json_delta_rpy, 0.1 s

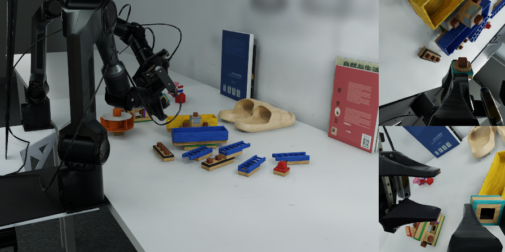R 307 -25 131, 77 57 -29, 26 -69 -68, 31. L 319 28 173, 6 -81 -58, 58 -45 68, 49. Camera -200 -1169 451, 44 84 -30, 89 -46 1

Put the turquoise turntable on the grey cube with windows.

{"right": {"grip": 0.00}, "left": {"position": {"x": 0.4, "y": -1.0, "z": -2.7}, "rotation": {"roll": -0.2, "pitch": 0.2, "yaw": 0.1}}}
